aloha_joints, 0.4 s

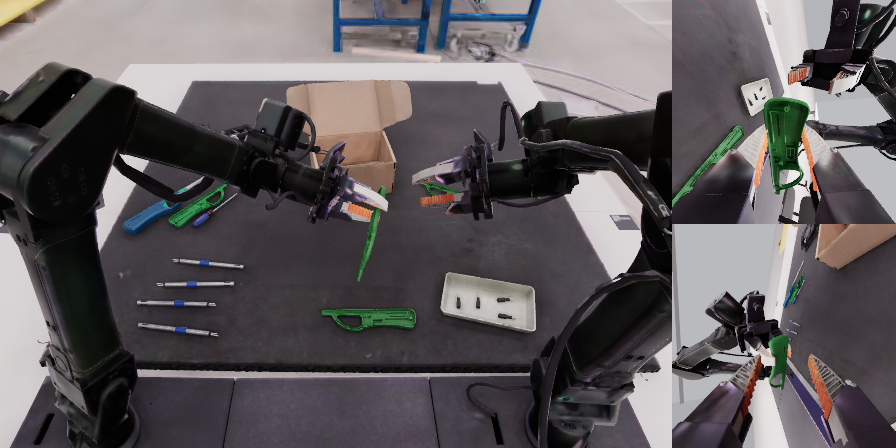R joints 0 85 49 -32 -69 8, 296 -148 204, 21 92 -32, 19 -36 -91, 54. L joints -31 103 59 4 61 -38, 278 -63 182, -16 -94 -31, -30 -26 92, 33. Camera -220 -7 623, 73 0 -69, 0 -100 -1
[-0.543, 1.798, 1.035, 0.062, 1.058, -0.667, 0.36, 0.005, 1.481, 0.858, -0.560, -1.209, 0.146, 0.60]

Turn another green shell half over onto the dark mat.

[-0.617, 1.831, 1.179, -0.370, 0.839, -0.163, 0.00, -0.033, 1.735, 1.137, -0.836, -0.923, -0.330, 0.60]
